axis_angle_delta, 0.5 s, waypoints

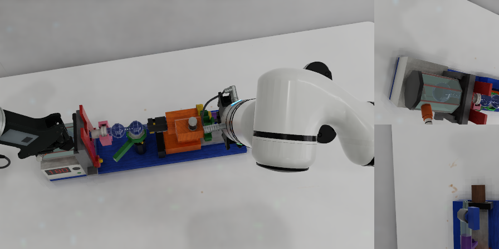R 425 -55 163, 49 1 -87, -87 -2 -49, 14. L 411 202 183, 13 -48 -87, 23 -83 50, 0. Camera 110 55 785, 45 -7 -89, -15 -99 0

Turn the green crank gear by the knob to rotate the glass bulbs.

right position: 1.7 0.1 -0.6; rotation: 0.65 -0.56 -0.51 0.4; gripper: 0.8
left position: 0.0 0.0 0.0
